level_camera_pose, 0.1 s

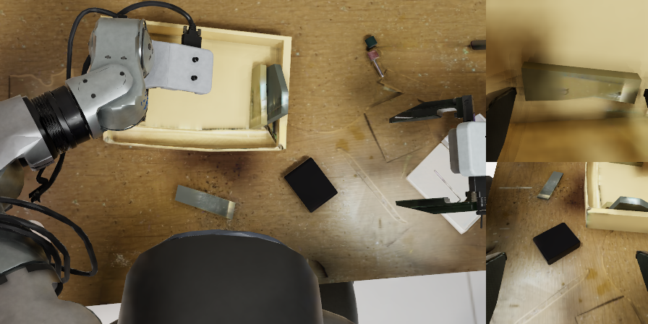R 186 717 59, -87 49 -5, -5 2 100, 82. L -110 822 162, -3 100 -1, -7 -1 -100, 81. Camera 844, 2 100 8, 100 -2 0
R547679265413549495495502600082 L472706291497600499493499400081

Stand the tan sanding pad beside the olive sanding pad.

L473707290497600499493499400082
